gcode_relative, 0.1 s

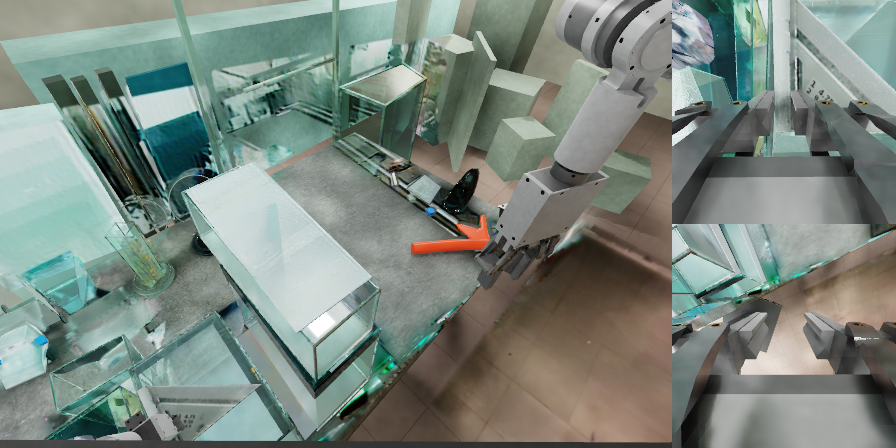R 400 -271 636, 0 0 -100, 34 -94 0, 41. L 230 340 306, 23 21 -95, 67 -74 0, 18. Base. Camera 104 -1 1069, 68 0 -73, 0 -100 1

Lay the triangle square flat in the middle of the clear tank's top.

T1 G91 G1 X0.0 Y0.0 Z0.0 A0.0 B0.0 C0.0 S40.6
T2 G91 G1 X2.1 Y1.0 Z-1.5 A0.2 B-0.5 C0.1 S0.0
